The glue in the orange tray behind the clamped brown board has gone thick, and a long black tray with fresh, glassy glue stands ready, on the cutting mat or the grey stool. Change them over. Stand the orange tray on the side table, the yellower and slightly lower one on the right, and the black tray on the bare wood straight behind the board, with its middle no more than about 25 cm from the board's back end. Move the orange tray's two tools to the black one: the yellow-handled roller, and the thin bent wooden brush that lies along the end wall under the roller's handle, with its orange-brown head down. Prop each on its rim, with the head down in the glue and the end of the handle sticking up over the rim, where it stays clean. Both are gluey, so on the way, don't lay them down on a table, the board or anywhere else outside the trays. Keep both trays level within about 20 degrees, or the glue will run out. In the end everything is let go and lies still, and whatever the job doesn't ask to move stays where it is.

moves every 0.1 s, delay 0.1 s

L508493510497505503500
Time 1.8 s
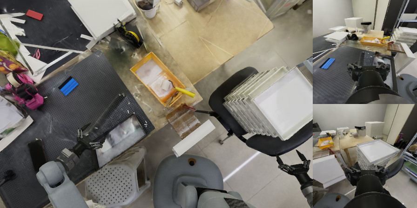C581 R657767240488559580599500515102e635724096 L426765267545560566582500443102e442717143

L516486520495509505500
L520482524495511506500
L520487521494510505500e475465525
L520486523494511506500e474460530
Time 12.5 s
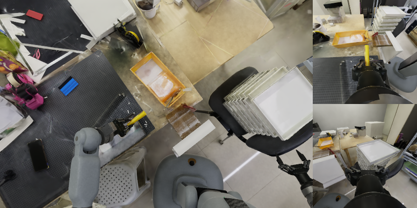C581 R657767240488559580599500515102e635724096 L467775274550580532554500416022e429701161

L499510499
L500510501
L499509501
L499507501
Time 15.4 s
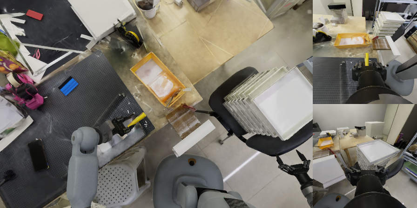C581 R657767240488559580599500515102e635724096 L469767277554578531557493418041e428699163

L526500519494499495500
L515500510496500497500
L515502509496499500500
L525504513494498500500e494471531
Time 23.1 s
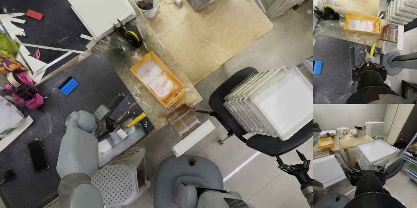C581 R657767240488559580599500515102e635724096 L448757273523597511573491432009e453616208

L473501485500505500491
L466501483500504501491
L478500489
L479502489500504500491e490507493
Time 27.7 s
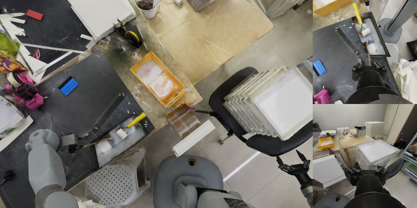C581 R657767240488559580599500515102e635724096 L406770248514599499520496402028e437632200

L529499522503509503500
L530500522503509503500
L519500512501505501500
L519500512501505502500e501499499
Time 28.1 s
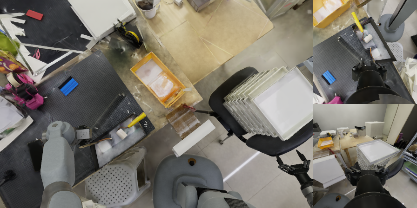C581 R657767240488559580599500515102e635724096 L417770257510600502508501400028e440629201

L522500518502507504500
L532500525504509503500
L519500513502505502500
L519499512502505502500
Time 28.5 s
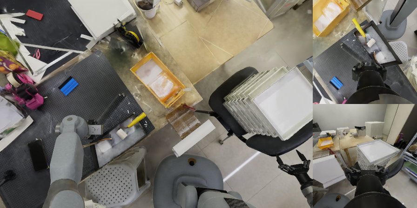C581 R657767240488559580599500515102e635724096 L425770265505600504499504400028e440628202

L522499518503508504500
L530499524504510504500
L519500513502506503500
L519499512502506503500
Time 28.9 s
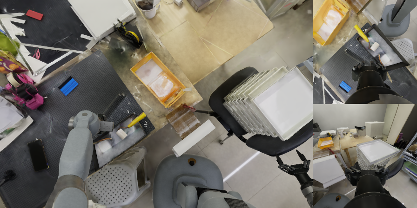C581 R657767240488559580599500515102e635724096 L434770272501600509489509401028e442628204

L522499518503508505500
L530498523504510505500
L519499512502507503500
L518499512502507503500e501502505
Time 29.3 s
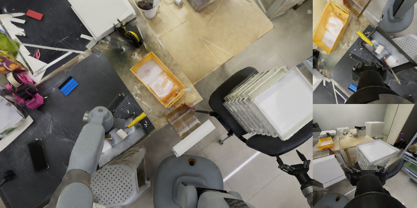C581 R657767240488559580599500515102e635724096 L442769280496599513478512403028e444627208

L522499518504508505500e502502509
L531498522504510504500
L519499511502506503500
L518498513503506503500
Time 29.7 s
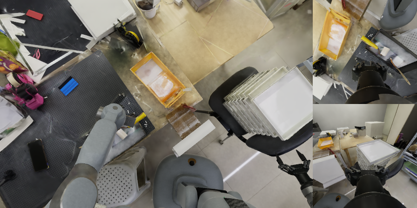C581 R657767240488559580599500515102e635724096 L451768287492598519467515407028e445628212

L523499518503509504500
L530497522504510505500
L517499513502506503500
L518500512502506503505e504503510
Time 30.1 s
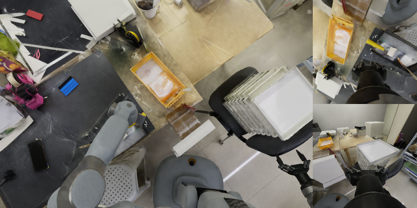C581 R657767240488559580599500515102e635724096 L460767294489596525456517412028e449627218

L522499519504508505505e508503515
L530498522504510504500
L518499512502506503500
L517500513502506503500
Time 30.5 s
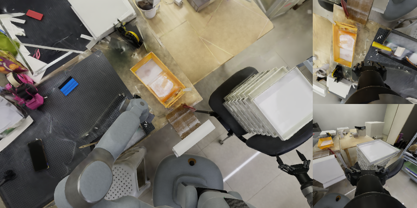C581 R657767240488559580599500515102e635724096 L468767301487594530446519418033e452628224

L523500519503509504500
L526499522504509504500
L516500515503506503500
L513502512502505503500
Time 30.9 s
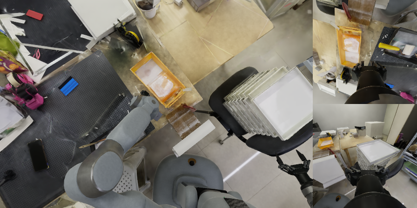C581 R657767240488559580599500515102e635724096 L477766308486592536437519425033e458628230

L512503512502505503500
L512502512502505503500e506505510
L509502510502504502500e503505508
L508502507502503501500
